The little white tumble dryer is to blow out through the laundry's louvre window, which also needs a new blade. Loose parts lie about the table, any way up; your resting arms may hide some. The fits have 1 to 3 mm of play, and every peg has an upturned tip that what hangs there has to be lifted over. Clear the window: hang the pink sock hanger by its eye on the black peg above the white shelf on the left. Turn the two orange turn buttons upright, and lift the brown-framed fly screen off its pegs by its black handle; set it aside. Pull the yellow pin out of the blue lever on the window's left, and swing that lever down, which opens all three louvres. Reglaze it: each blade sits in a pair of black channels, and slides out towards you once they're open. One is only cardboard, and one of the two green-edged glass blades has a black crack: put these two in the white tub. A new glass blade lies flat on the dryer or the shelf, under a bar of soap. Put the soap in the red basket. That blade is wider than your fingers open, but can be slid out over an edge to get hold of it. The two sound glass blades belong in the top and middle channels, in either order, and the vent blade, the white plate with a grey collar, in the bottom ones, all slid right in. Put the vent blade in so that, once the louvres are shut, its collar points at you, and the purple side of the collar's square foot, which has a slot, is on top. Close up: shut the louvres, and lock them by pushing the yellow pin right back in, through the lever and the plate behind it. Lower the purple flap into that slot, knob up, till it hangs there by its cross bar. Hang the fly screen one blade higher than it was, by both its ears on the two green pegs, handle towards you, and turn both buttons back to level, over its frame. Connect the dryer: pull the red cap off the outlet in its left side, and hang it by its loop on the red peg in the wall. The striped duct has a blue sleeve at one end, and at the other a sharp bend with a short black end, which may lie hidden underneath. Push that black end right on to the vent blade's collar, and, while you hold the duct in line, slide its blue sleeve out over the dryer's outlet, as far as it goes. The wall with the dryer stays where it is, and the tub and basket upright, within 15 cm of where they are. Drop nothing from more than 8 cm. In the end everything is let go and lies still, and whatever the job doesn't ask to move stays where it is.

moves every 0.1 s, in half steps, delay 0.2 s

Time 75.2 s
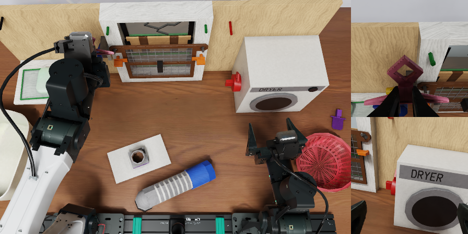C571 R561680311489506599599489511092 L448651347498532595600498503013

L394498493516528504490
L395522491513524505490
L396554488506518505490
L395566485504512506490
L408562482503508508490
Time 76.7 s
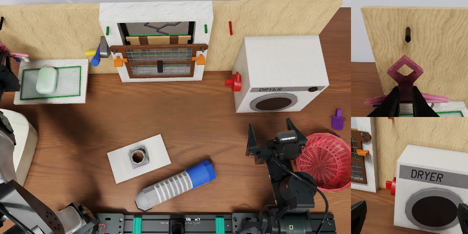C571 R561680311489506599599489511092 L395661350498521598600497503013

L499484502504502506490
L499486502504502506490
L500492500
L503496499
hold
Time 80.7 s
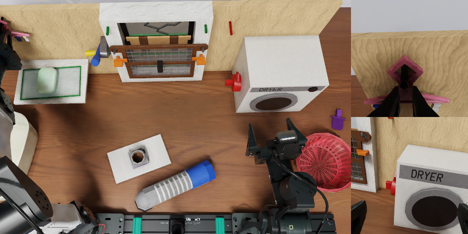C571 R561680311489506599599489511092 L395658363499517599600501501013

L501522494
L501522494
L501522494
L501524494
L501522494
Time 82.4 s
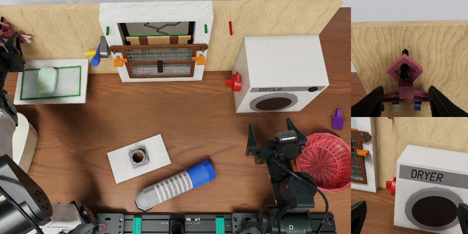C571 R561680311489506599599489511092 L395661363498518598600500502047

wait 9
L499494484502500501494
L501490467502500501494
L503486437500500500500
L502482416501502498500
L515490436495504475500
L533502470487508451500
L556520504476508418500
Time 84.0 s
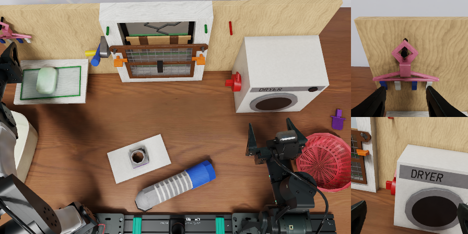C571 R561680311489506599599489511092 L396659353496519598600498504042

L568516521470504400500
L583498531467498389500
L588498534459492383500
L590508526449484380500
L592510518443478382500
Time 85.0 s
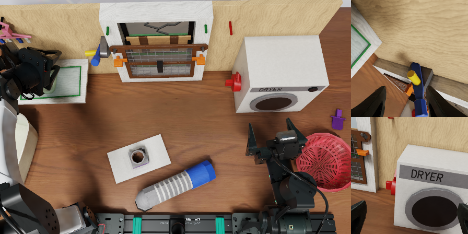C571 R561680311489506599599489511092 L427668349536560572526420554042

L547526544479486467500
L533530546488492480500
L523530539491494487500
L509522527495496493500
L504516518496498496500
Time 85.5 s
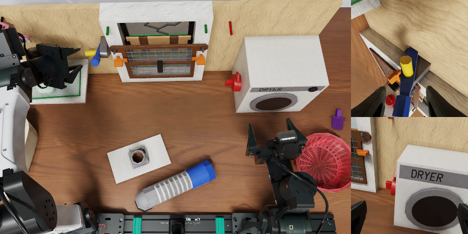C571 R561680311489506599599489511092 L438671353545562564500428569042

L501516512
L501516512
L503516513
L503516513
L502512510
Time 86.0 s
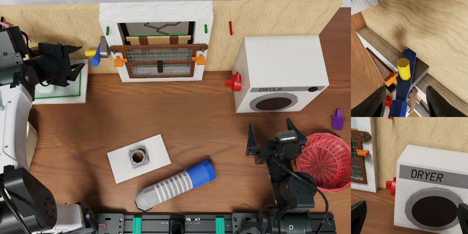C571 R561680311489506599599489511092 L439672355545562565497429570042

L501502507
L500496504
L500494504
L500494504
L498494504
L499496502
hold
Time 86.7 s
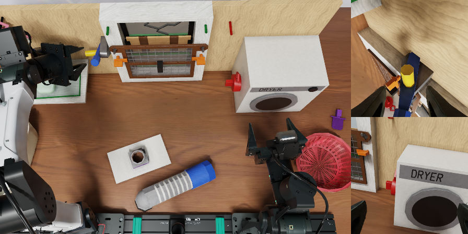C571 R561680311489506599599489511092 L439674356546563563497430571042

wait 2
L504504506
L510510512
L517520520
L520528522
L516530517
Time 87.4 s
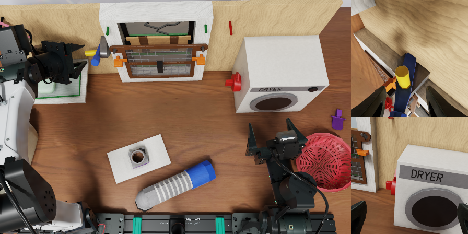C571 R561680311489506599599489511092 L440674358546561564498428570042

L511528510496496500500
L504520502496496500500
L502520496494496499500
L499522493493498501500
L502522492493498501500
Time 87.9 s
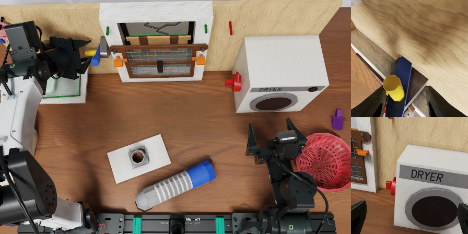C571 R561680311489506599599489511092 L443676362546560565498427569042

L502520492494498499500
L502518492
L500518491
L499516493
L500512496
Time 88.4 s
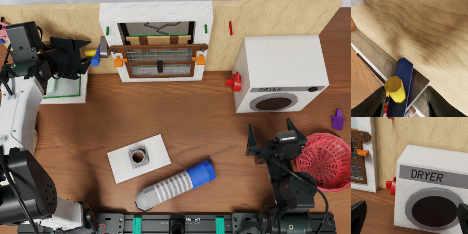C571 R561680311489506599599489511092 L443677362545561565498428569042

L499506497
L499504497
hold
L500500500500500500495
L500498500500500500495
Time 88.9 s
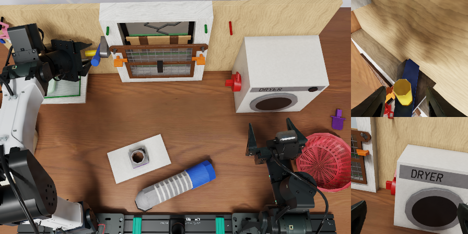C571 R561680311489506599599489511092 L443678361545562564497429571042

L500498500500500500495
L500498500500500500495
L500498500500500500495
L500498500500500500495
L500498500502500501495
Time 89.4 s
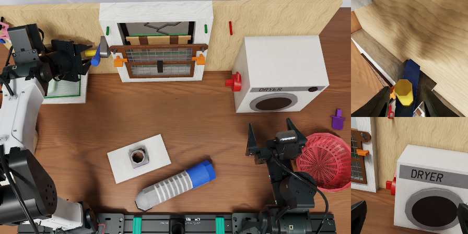C571 R561680311489506599599489511092 L443679361545562564497429571033

L500498500500500500495
L500498500500500500495
L500498500500500500495
L500498500500500500495
L500498500502500501495
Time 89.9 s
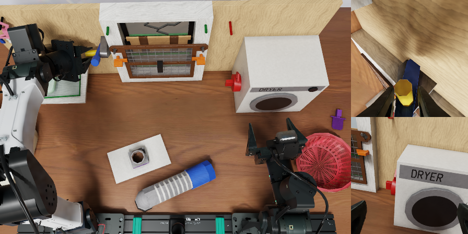C571 R561680311489506599599489511092 L443679361545562564497429571024

L500498500502500501495
L500498500500500500495
L500498500500500500495
L500498500500500500495
L500498500500500500495
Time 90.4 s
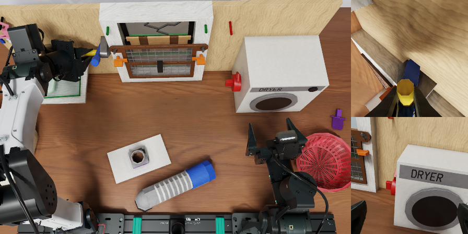C571 R561680311489506599599489511092 L443679361545562564497429571015

L500498500500500500495
L496498500500500500508
L488498501
L479498501
L473498500
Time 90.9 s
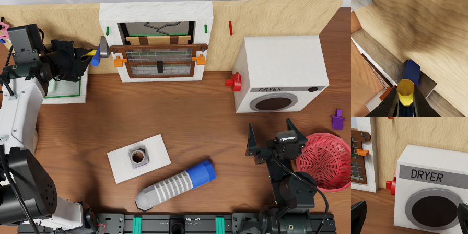C571 R561680311489506599599489511092 L443679361545562564497429571015

L469498500
L464498500
L465498502
L465498502504506502500
L470496503504506502500
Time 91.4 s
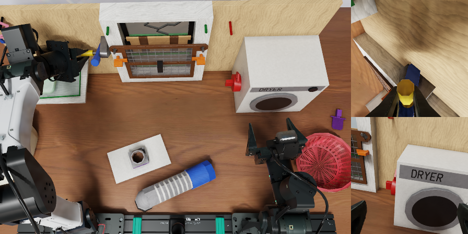C571 R561680311489506599599489511092 L439679360544563564496430572015

L473496504505504503500
L482488509508504502500
L488482510508504502500
L491482509509504500500
L491484509507504499500
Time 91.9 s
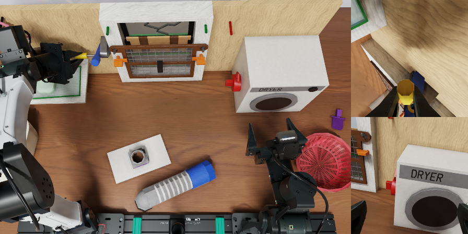C571 R561680311489506599599489511092 L435681359544564562497432573015

L491484509507504499500
L491486509507504499500
L495488506504502500500
L498492504
L499496502
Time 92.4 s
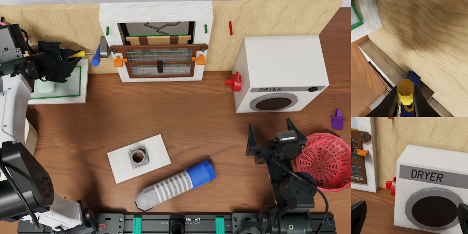C571 R561680311489506599599489511092 L434679360545563563497430571015

hold
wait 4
L495514497497500501500
L488526492496498500500
L506542458473488495500
L525554421451478491500
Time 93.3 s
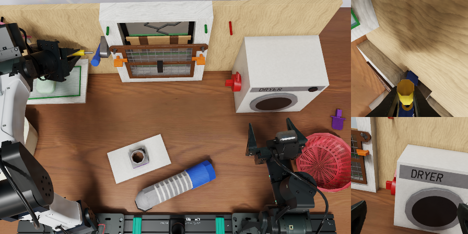C571 R561680311489506599599489511092 L434679361545563564498430571015

L547570394437474492500
L560562387438474498500
L560570391442484504500
L550588393443492507500
L536602397446500509500
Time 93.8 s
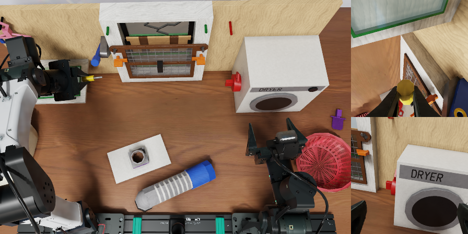C571 R561680311489506599599489511092 L440691344545579542487459590015

L531608399450506510500
L525610412457510510500
L521610419461512507500
L514598437472510506500
L508588457484508505500
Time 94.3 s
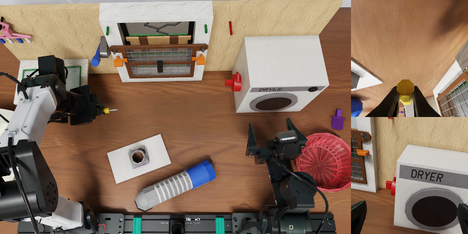C571 R561680311489506599599489511092 L448709327544589513490490599015

L506574470490506506500
L506564471491504504500
L506550474491504504500
L506542474493504505500
L506532476493504505500
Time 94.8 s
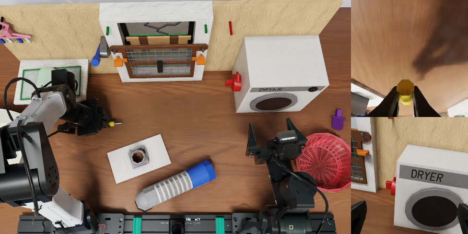C571 R561680311489506599599489511092 L449723323544590506493497600015

L506524474493504505500
L506518476494504504500
L506518476494504504500
L506516479494504504500
L506516479494502504500
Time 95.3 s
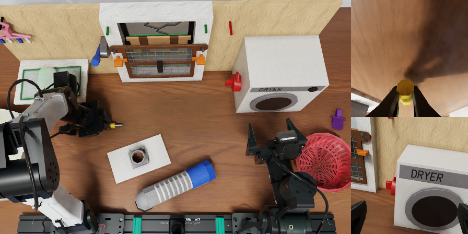C571 R561680311489506599599489511092 L449725322544590505493497600015

L505514482496502504500
L501508489
L500504496
hold
L500500500500500500531
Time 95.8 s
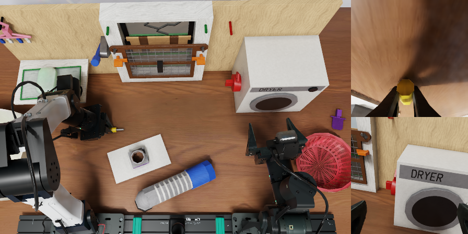C571 R561680311489506599599489511092 L449727320542591502495500600015

L500498500500498500531
L500498500500498500515
hold
hold
hold
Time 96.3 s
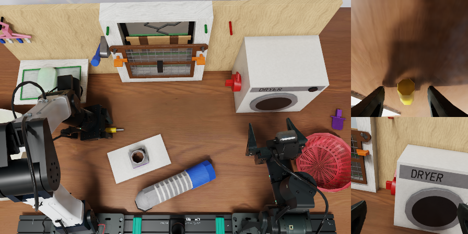C571 R561680311489506599599489511092 L449727319542591502495500600045

R494498504497500510460 L495482502
R488498510495500520460 L489466499
R472498524485500542472 L479434505508504502500
R460498534477502562490 L469402522521508504500
R449502544474508579495 L472408542549516518500
R444500548472516587500 L481432546568524530500
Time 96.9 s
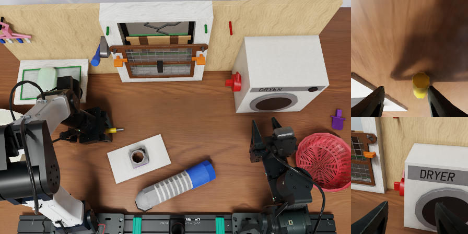C571 R556681313484510598599501516045 L449724316542591497495505600045

R442506552472522591500 L495456540577524543500
R443506554475528593500 L510472530576520550500
R445500560482532597500 L513470536578506549500
R446496562487534597500 L511464541579494542500
R449494566494536600500 L508454542577482530500
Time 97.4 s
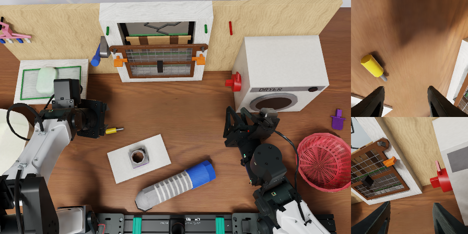C571 R541683321478518596588546511043 L449713326528589536510460591045

R448490568501536604500 L508448542573476519500
R454502564504534603500 L507442535570472508500
R458512557504532598500 L506442528564470501500
R469520552504528585500 L504448518557470493500
R476520546506524577500 L501462512548472489500
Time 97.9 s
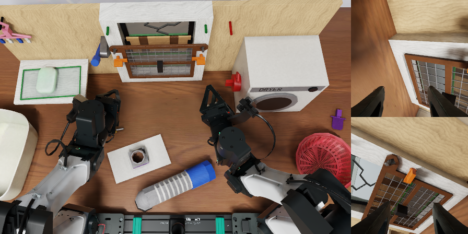C571 R525683336486507599540592499043 L457699338512547588517412544045

R490516555504518554500 L496476503538476488500
R497512563501512534500 L496484500530478489500
R500500558502506519500 L495490506525482490500
R504498549502504510500 L493494514521484490500
R500506527 L491502536510488494500
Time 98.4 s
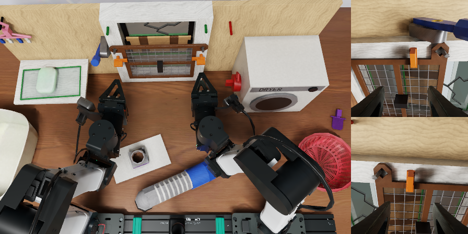C571 R520686347496501600503600500043 L461687341504507600503400507045

R497508514 L493504555504492497500
R496508507 L497490559505494498500
R498506508 L496484552507496499500
R498506508 L494486535
R498506508 L493488523
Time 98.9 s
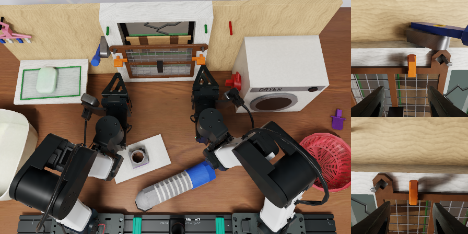C571 R520686351497500600500600500043 L461688347498502600500400502045

R499504506 L495488515
R498504504 L495488515
L495490515
L498492513
L502496505
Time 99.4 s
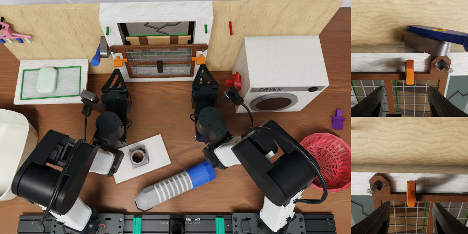C571 R520687352497500600500600500043 L460687349497501600499400501045

L501496503
hold
hold
hold
hold
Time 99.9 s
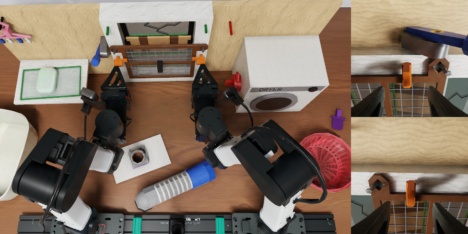C571 R520687352497500600500600500043 L460687351497500600499400500045

R501500507 L500500509
R501498516 L498500517
R499498529 L499502529
R496496534 L499506533
R496498529 L501508530
